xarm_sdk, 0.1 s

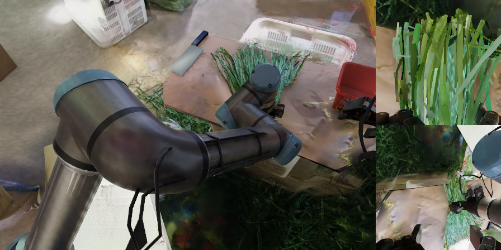R 425 -296 284, 53 28 -80, 31 82 49, 71. L 652 -128 22, 34 -6 -94, 17 98 0, 77. Camera 10 -2 853, 58 12 -81, 7 -99 -9
right.set_servo_cartesian([424.8, -295.7, 284.4, 148.6, 20.1, 147.5])
right.set_gripper_position(693)
left.set_servo_cartesian([652.0, -128.1, 22.0, -179.7, 20.0, 170.0])
left.set_gripper_position(744)

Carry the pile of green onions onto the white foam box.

right.set_servo_cartesian([425.6, -291.8, 281.1, 147.8, 19.6, 146.8])
right.set_gripper_position(695)
left.set_servo_cartesian([650.8, -123.2, 21.7, -179.6, 20.0, 169.5])
left.set_gripper_position(356)
